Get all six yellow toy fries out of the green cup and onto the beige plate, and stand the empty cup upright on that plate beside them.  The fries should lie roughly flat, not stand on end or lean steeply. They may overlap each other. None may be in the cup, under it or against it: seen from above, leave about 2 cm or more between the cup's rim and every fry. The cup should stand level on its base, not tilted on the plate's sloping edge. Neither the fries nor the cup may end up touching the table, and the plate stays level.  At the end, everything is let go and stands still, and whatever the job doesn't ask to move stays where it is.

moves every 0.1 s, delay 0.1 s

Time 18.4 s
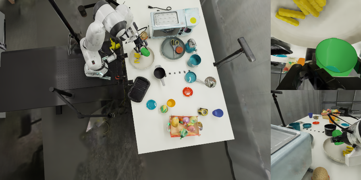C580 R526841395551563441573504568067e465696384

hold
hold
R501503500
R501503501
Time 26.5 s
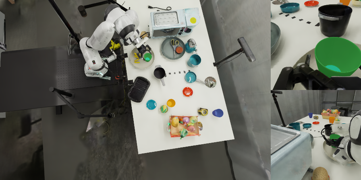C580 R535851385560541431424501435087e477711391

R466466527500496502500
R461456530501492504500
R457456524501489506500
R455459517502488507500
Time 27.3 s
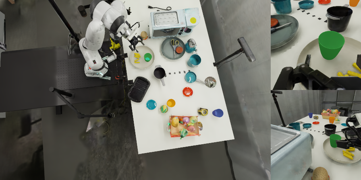C580 R517836402569548445437501422087e461695389

R460491503502491506500
R463491503502492505500
R467492503502493505500
R468494504502494505500
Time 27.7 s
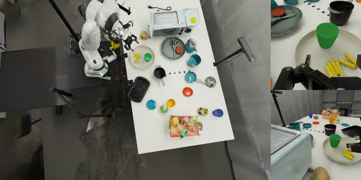C580 R505835405572552454447500415087e452690387

R470494503502494505500
R474494503502495504500
R479494502502496503500
R482494501502497503500
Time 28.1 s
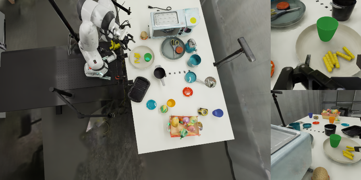C580 R498834407573555460453499412087e447687386

R484495501502498503500
R485495501502499503500
R485495501501499503500
R485496502501498503500
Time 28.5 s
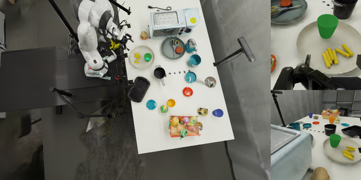C580 R495834407574557463455500411087e444686385

R487496501
R490496500
R492496499
R494497500
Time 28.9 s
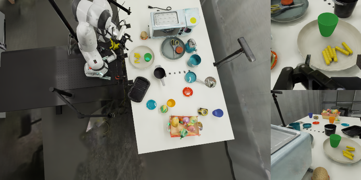C580 R493833408574558465457500410087e442685384

R494497500
R495497500
R497497500
R499498500
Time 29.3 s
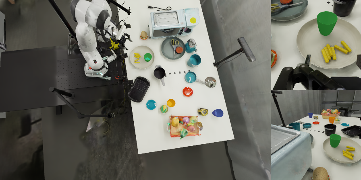C580 R492833408573559465457500410087e441684384

hold
hold
hold
R500502500
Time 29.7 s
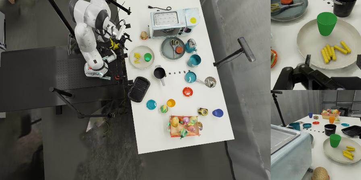C580 R491832408573559465457500410087e439684383

hold
hold
hold
hold
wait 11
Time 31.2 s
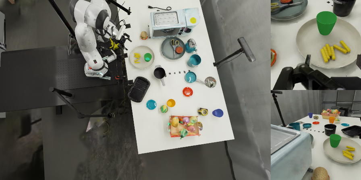C580 R491833408573559465457499410087e440684383

hold
hold
hold
hold
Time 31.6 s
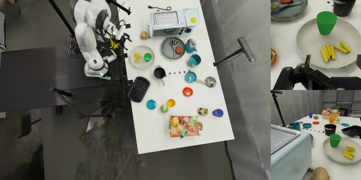C580 R491832408573559465457499410087e440684383

hold
hold
hold
hold
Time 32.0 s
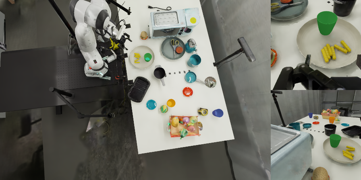C580 R491833408573559465457499410087e440684383

done
